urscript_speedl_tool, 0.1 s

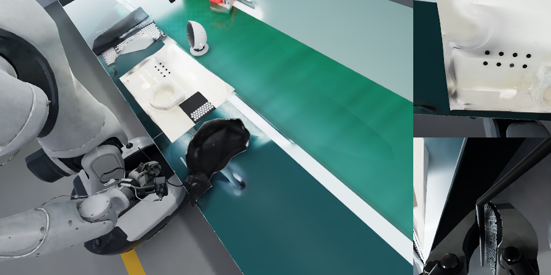R -303 631 207, 37 53 76, -15 84 -52, 3. L -249 402 853, 5 100 -1, 70 -4 -71, 121. Camera 625, -15 89 43, 99 16 0

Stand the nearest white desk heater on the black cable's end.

speedl(in_tool([-0.010, -0.099, -0.032, -0.03, -0.27, 0.58]), a=5) # right
rq_move(255) # right
speedl(in_tool([0.012, 0.042, 0.020, -0.05, 0.05, -0.70]), a=5) # left
rq_move(0) # left
